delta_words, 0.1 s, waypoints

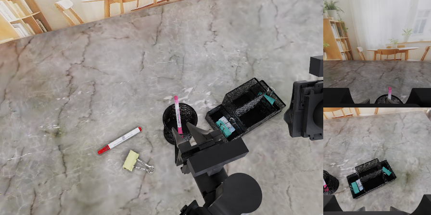R 272 501 222, -6 70 72, 99 -3 12, 44. L 44 549 212, -37 3 93, 93 3 37, 31. Camera 742, 0 90 44, 100 0 0

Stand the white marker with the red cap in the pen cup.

R left 29 up 13 away 2 tipnear 3 ccw 12 tipright 2 close 1 L left 62 near 33 tipnear 10 cw 1 tipright 1 open 43
